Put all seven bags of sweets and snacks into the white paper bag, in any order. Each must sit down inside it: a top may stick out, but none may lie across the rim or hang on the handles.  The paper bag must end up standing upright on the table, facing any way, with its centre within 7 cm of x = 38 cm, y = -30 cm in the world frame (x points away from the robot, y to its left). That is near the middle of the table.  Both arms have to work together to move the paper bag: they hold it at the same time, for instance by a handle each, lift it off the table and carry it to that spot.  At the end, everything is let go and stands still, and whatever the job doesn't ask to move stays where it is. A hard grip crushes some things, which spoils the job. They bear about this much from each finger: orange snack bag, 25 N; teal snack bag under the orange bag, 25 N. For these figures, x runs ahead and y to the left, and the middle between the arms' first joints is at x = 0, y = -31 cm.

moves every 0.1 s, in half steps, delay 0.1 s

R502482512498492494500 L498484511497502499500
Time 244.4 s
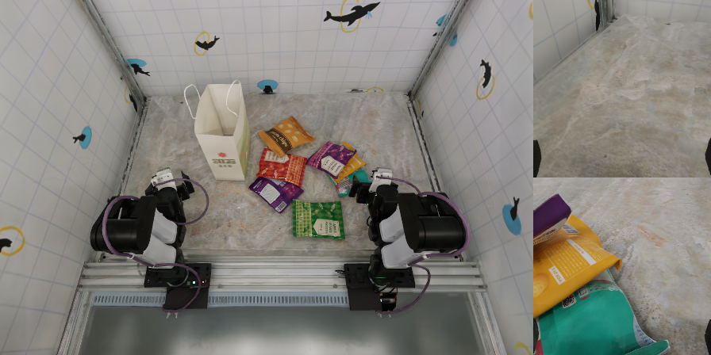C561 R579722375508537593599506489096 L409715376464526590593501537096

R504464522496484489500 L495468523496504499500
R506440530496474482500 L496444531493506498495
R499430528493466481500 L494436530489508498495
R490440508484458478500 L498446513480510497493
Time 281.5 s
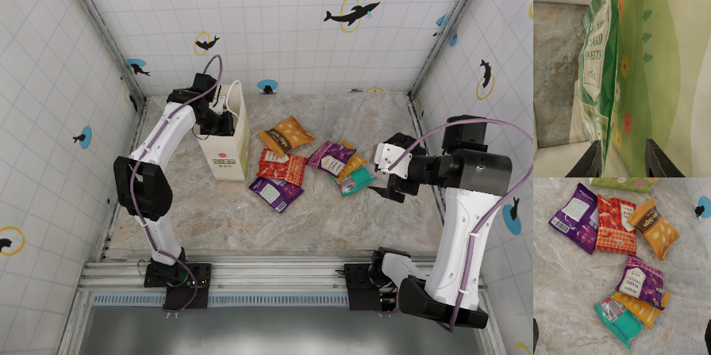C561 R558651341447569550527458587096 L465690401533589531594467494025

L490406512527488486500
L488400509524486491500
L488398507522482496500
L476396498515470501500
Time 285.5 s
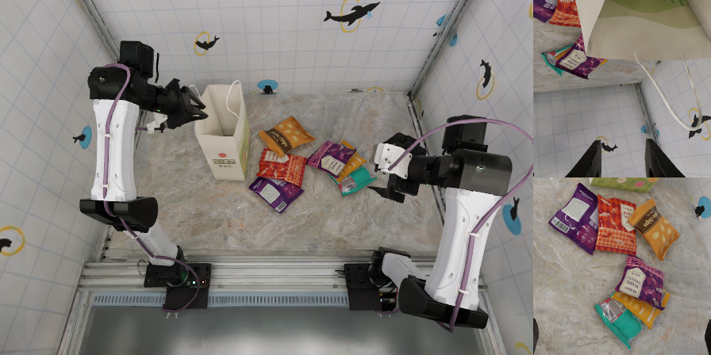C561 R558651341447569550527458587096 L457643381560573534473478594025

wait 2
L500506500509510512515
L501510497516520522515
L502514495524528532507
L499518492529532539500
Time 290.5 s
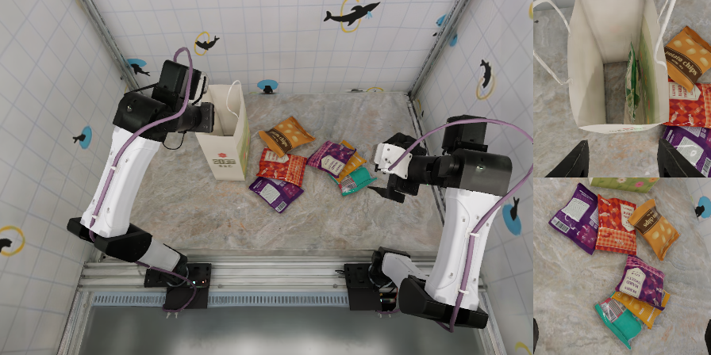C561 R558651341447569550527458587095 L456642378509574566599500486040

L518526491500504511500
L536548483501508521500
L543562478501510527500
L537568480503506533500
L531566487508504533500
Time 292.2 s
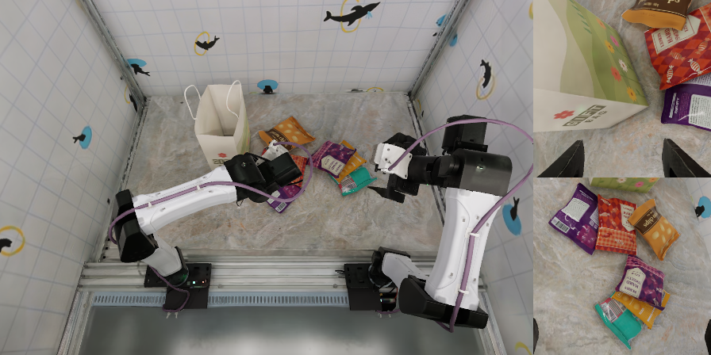C561 R558651341447569550527458587095 L488680360488566574573556462045

L521588482510504541500
L519592481511506543500
L516592479513506542500
L514590480513508542500
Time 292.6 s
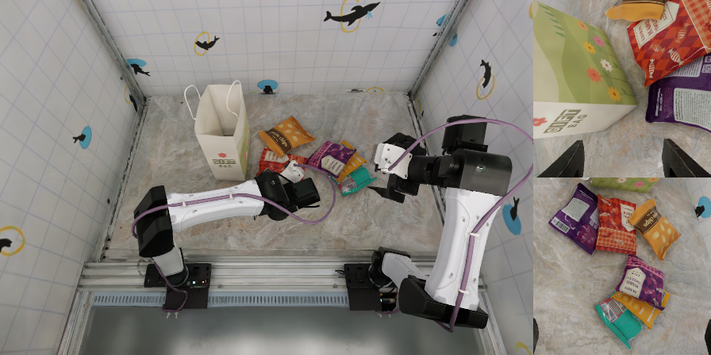C561 R558651341447569550527458587095 L496691356484561578561568460045

L513590478514508544500
L512588479514510544500
L512586479514510544500
L512584479514510544500
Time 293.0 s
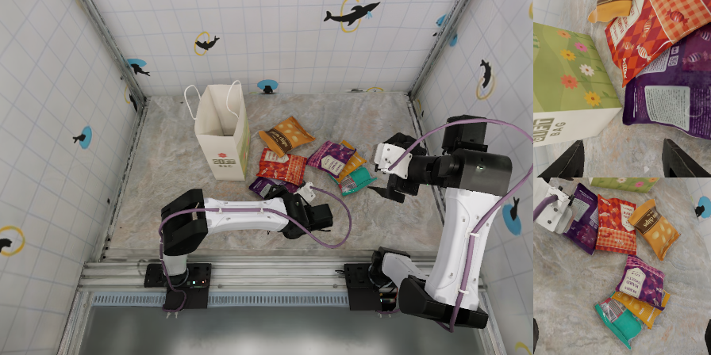C561 R558651341447569550527458587095 L503704351481554582546579458045

L512580481516510543500
L515570482515510541500
L505546490513508531500
L498536494513506529500
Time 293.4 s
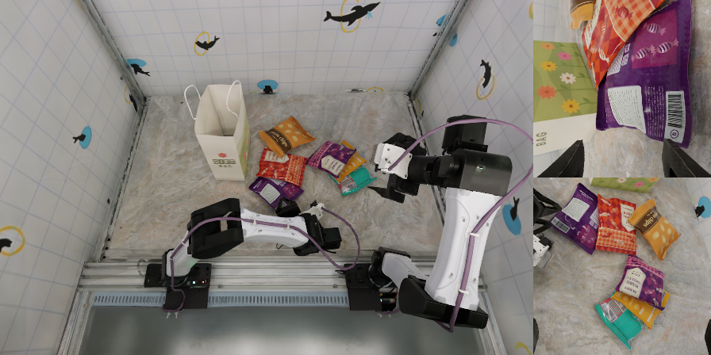C561 R558651341447569550527458587095 L508717347479548585531586459045

L492530496513506529500
L492534496512506532500
L487536494510506533500
L484530497509504531500
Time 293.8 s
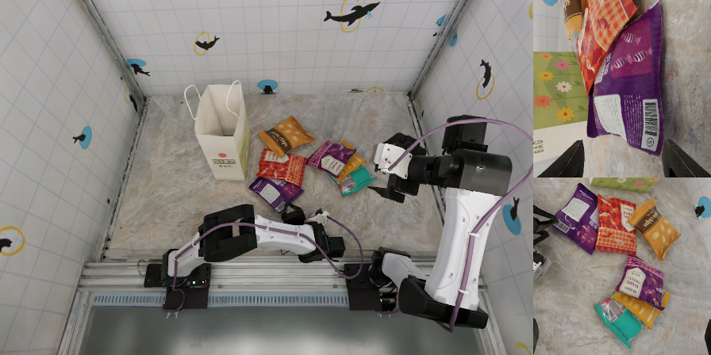C561 R558651341447569550527458587095 L511721345480545587526588461045

L483522500508504529500
L481520500508504529500
L480520499508504529500
L480522497509504531500
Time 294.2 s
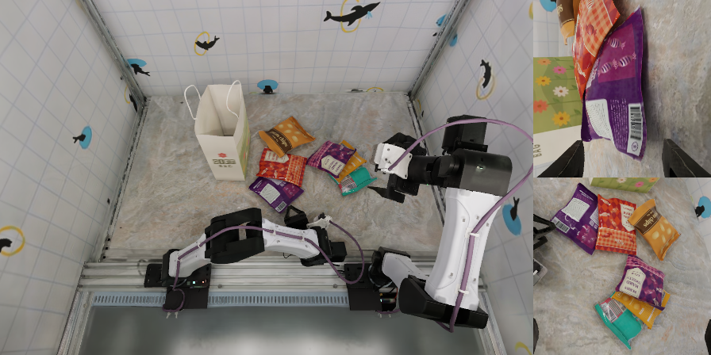C561 R558651341447569550527458587095 L513723345480543588523589461045

L478522497509504531500
L473516501506502530500
L470510505506500528500
L470506505505500526500
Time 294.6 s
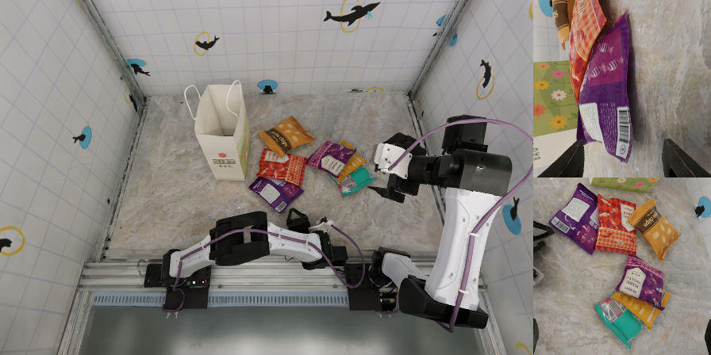C561 R558651341447569550527458587095 L514725344481542589521590462045

L468506505506500528500
L466508506506500528500
L466508506506500528500
L470506505504500524500
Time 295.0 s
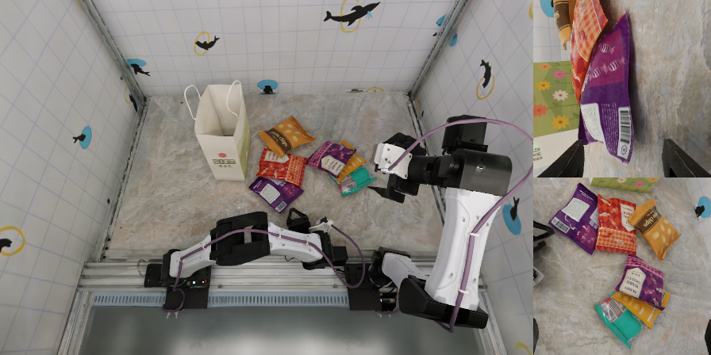C561 R558651341447569550527458587095 L514726344480540589518591463045

L474500503505500519500
L480496503503500514500
L485498501502498510500
L490502502500498506500
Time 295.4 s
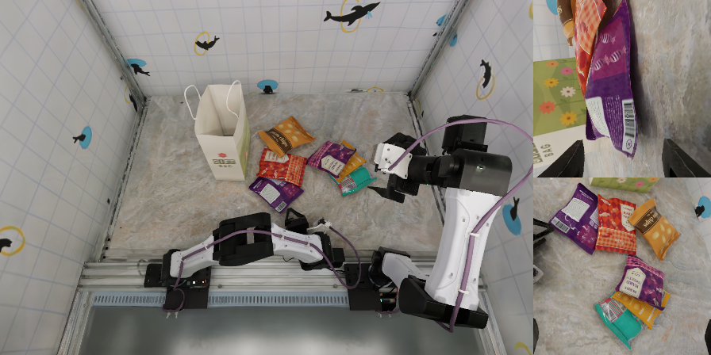C561 R558651341447569550527458587095 L511726344477537590511593465045

L494504500
hold
hold
hold
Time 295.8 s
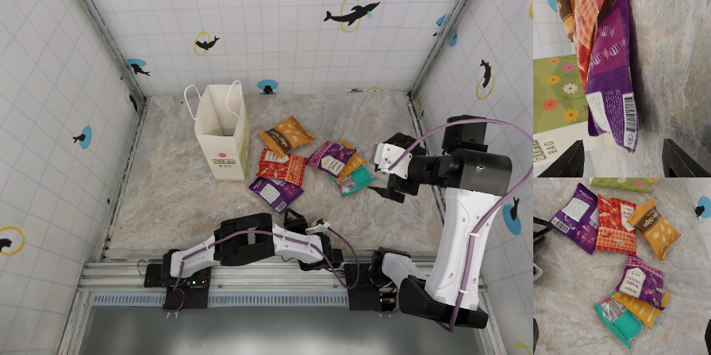C561 R558651341447569550527458587095 L510726344476536590509593465045

L498510511
L496520525
L494526532
L491530539
L490522550
L496512553
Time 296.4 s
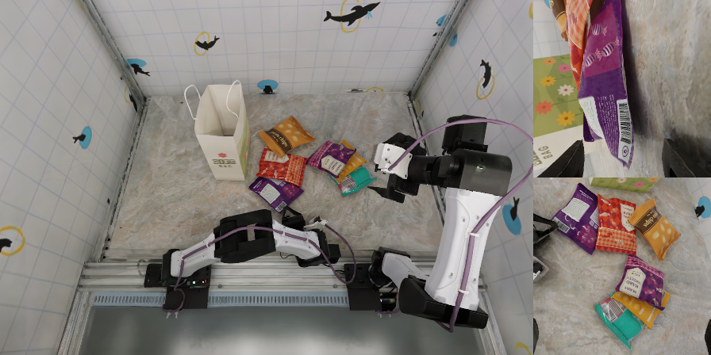C561 R558651341447569550527458587095 L508729349475535590507594466045

L497510550497502492500
L498510537491500488500
L501510532491500486500
L503510526489500487500
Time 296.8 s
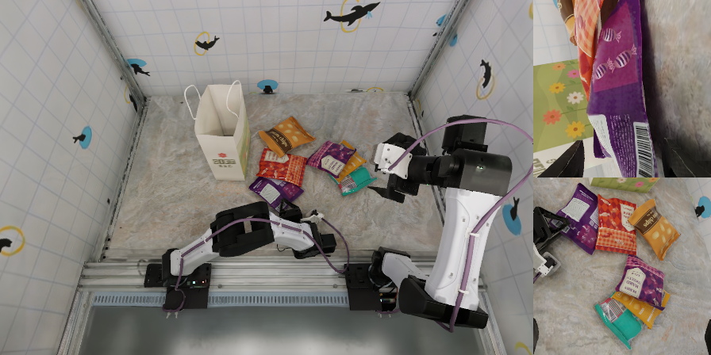C561 R558651341447569550527458587095 L507729355476531592504595469045

L502510525489498487500
L502510525489498487500
L502510523488498485500
L499510522488498485500
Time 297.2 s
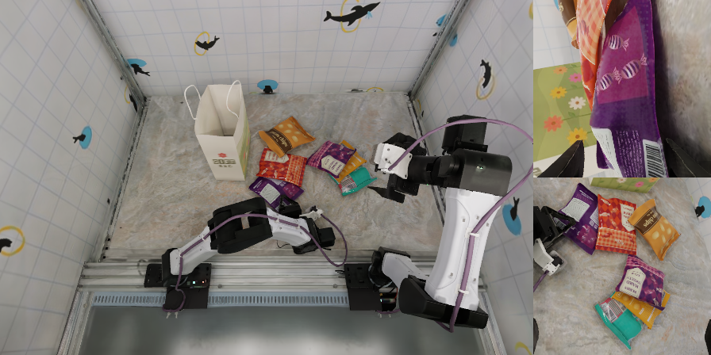C561 R558651341447569550527458587095 L506729359476531592504595469045

L499510522488498485500
L500510517489498487500
L500510513489498487500
L501510508489498487500
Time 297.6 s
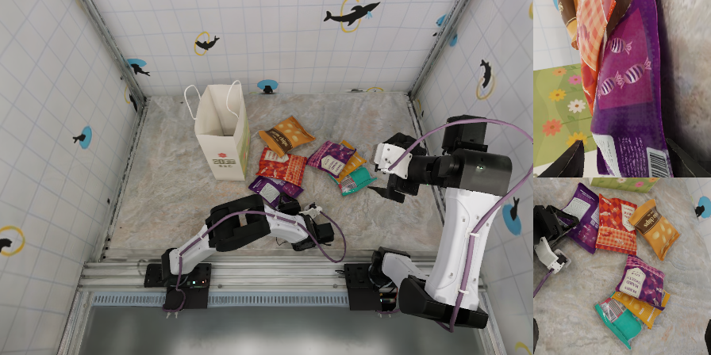C561 R558651341447569550527458587095 L506729361476531592504595469045

L500510506489498487500
L500510506489498487500
L500510506489498487500
L502510506489498487500
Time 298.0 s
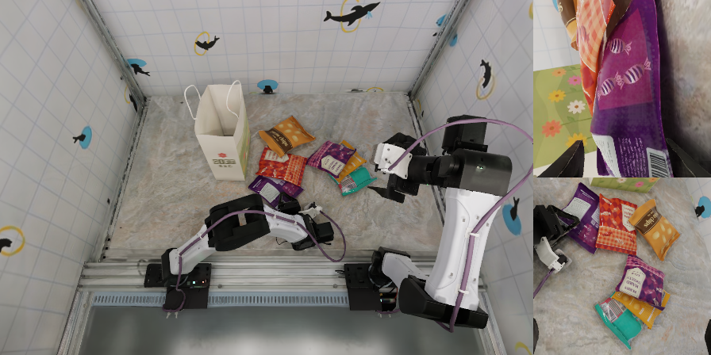C561 R558651341447569550527458587095 L506729361476533591506594468045

L503510503492500490500
L504508501494500494500
L504508499
L504506499
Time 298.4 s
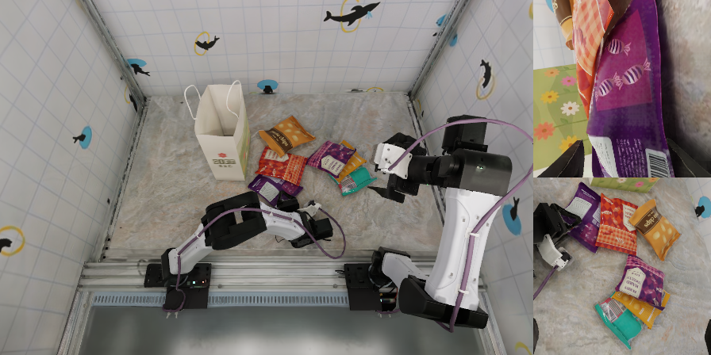C561 R558651341447569550527458587095 L506729362477535591508594466045

L504506499
L503506497
L501506497
L502506499
L502506499
L502506499
L502506499
L501506497
L502506499
L502506499497500499491
L501506497497500499491
L502502499500500500482
L502498499503500501482
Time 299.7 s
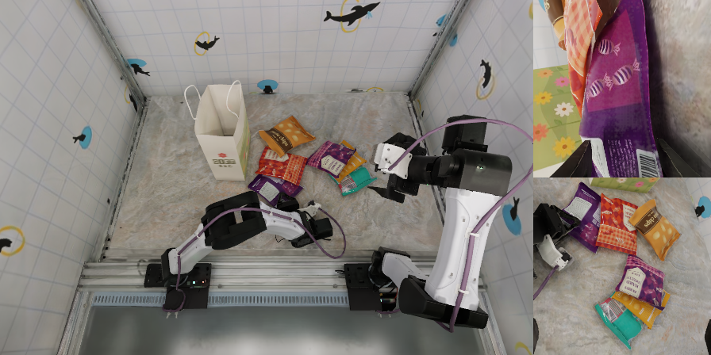C561 R558651341447569550527458587095 L506731361477540589510592462030

L501494502507500502482
L499488503510500503485
L499488503508500504487
L498494501505500502489
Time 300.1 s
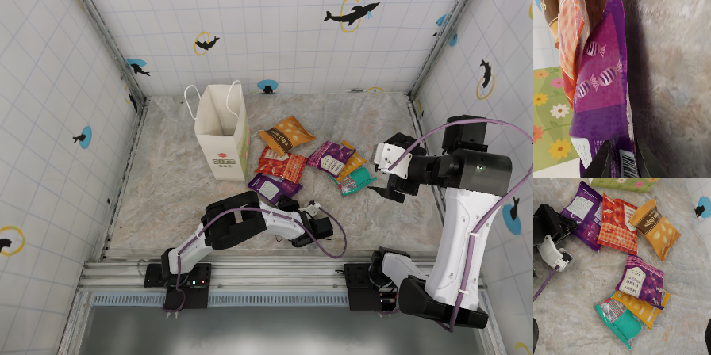C561 R558651341447569550527458587095 L506731362477539589511592463013

L499496498503500503490
L499498498503500503495
L499498498503500503495
L493494481501500504495
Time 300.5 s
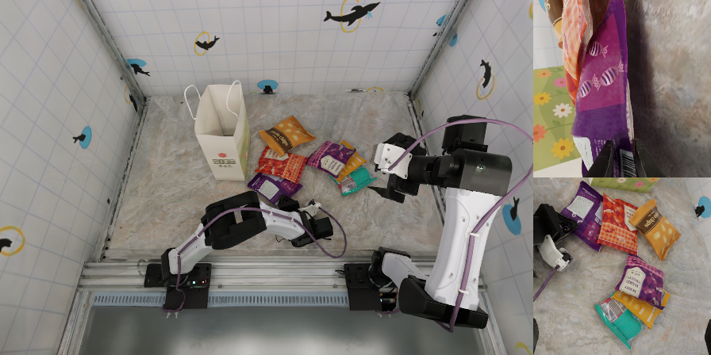C561 R558651341447569550527458587095 L506730362477538590511593464012

L488488466
L479484454
L480480445
L477476442
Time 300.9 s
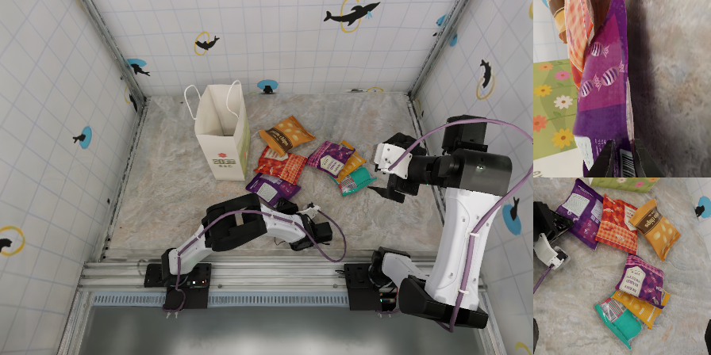C561 R558651341447569550527458587095 L505730357476537590511593465011

L473472442
L473450454
L474430465
L478410474
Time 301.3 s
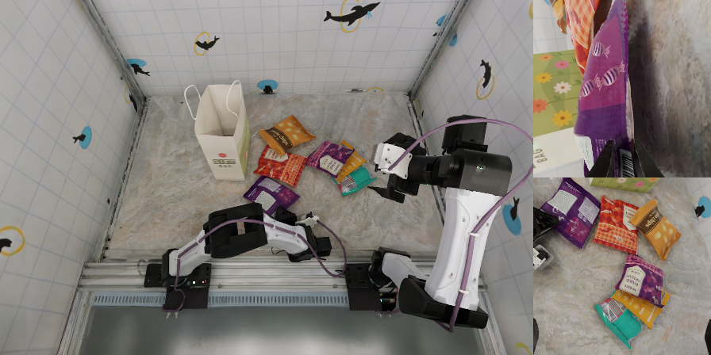C561 R558651341447569550527458587095 L502729350476538589509592463011

L484394478
L490410484
L497428491506504498490
L499446496506504498490
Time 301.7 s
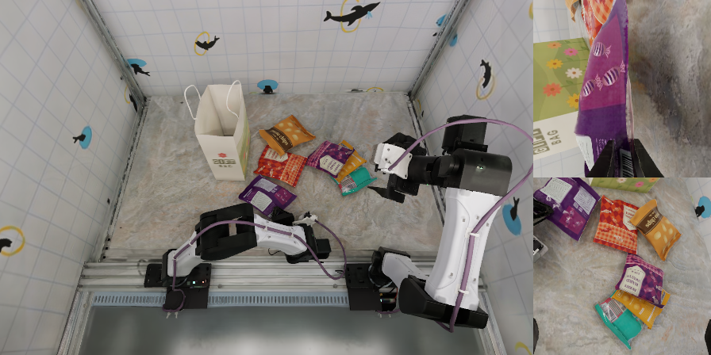C561 R558651341447569550527458587095 L500721347475539588510592462010

L501454497506504498491
L501454497506504498491
L501454497506504498491
L502460499506504498491
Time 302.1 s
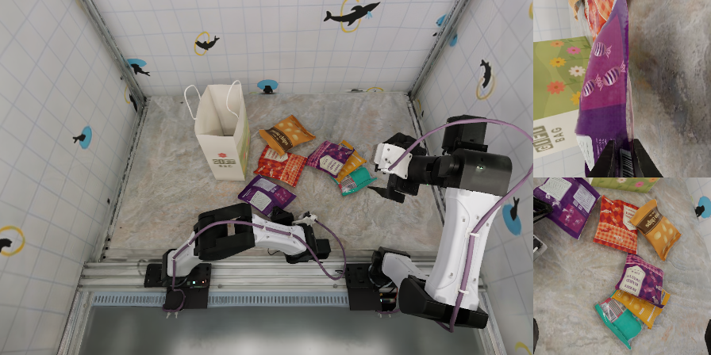C561 R558651341447569550527458587095 L500719347475539589510592462010

L503472501506504498491
L503484503
L503494503
L503496501
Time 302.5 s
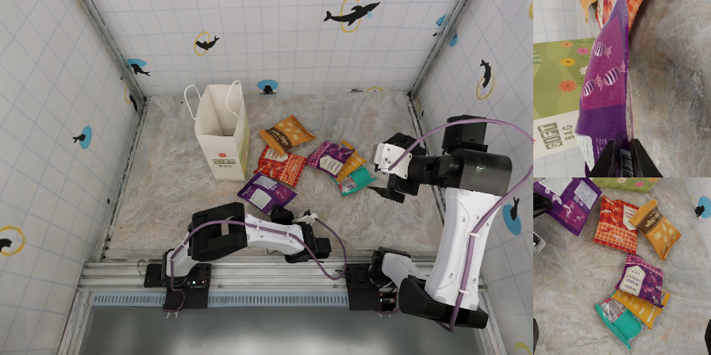C561 R558651341447569550527458587095 L500716347476538589511592463010

L503498501
hold
hold
hold
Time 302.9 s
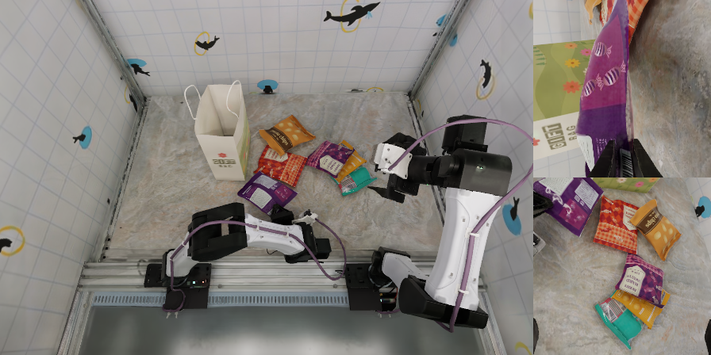C561 R558651341447569550527458587095 L500715347477537590511593464010

hold
L501456496495500487491
L503410490490500472491
L502368489484500457491
L502352487480500452491
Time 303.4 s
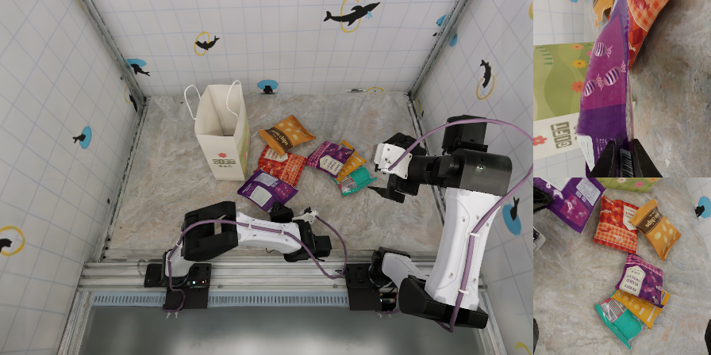C561 R558651341447569550527458587095 L500704346482541590521591463009

L498360490479502452491
L496374495477504455492
L491382499476506458492
L492378507477506455492
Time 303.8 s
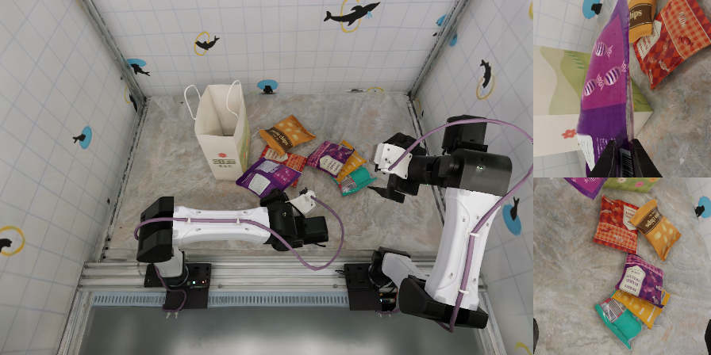C561 R558651341447569550527458587095 L500678345497549587543579457009

L488374513479506452492
L486372516482506451492
L479374514482506451492
L475374513484506450492
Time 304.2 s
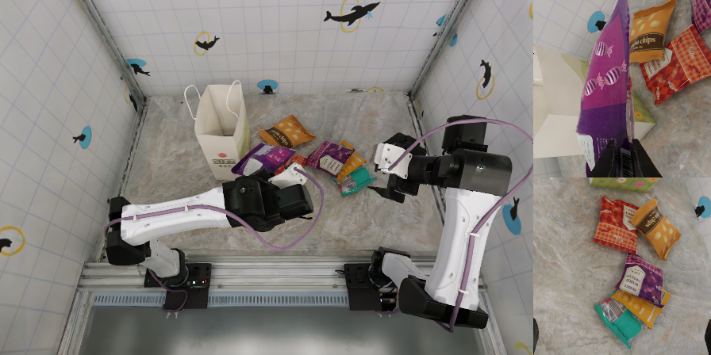C561 R558651341447569550527458587095 L494656347509554584560565452009

L462380514485504452492
L450384514486500454492
L436394517486496456492
L430400519487494458492
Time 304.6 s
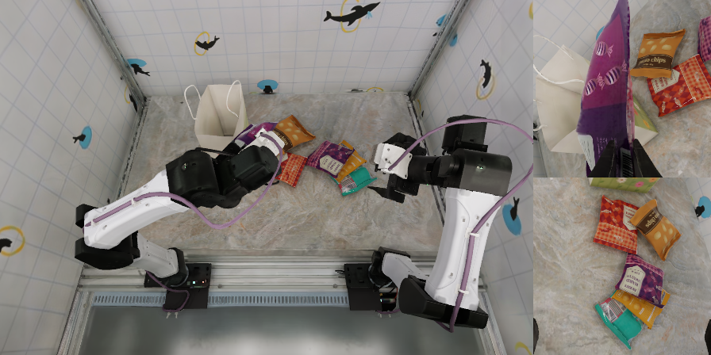C561 R558651341447569550527458587095 L483636351517554583574549453009

L424412525486492460492
L422416532486490460492
L439432537487492464492
L462448541488494466492
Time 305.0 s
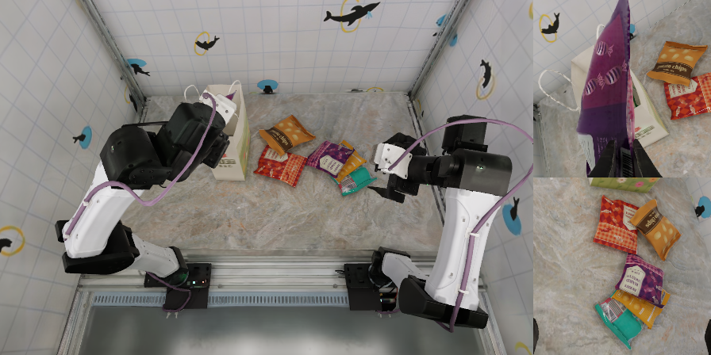C561 R558651341447569550527458587095 L462620356514553583587534464009

L497472544488502472492
L527490563486504473492
L540494577487504469492
L548500593487504464492
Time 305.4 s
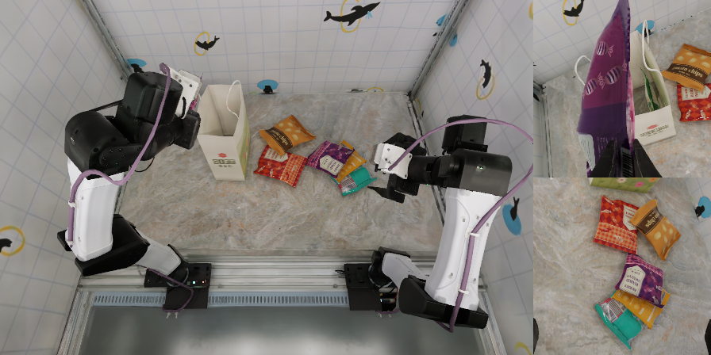C561 R558651341447569550527458587095 L454618362510558581592525471009

L553508600489504464492
L552506575493508469492
L555508576495510468492
L551506584495508463492
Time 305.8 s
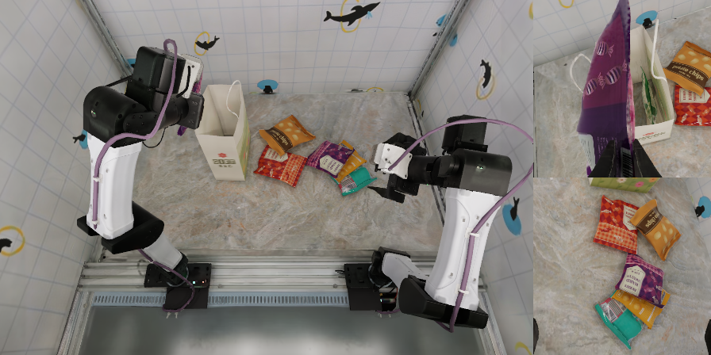C561 R558651341447569550527458587095 L455623372509566575595517473009

L546500579500506466492
L550510591499504467492
L554516596498506465492
L552510590500506466492
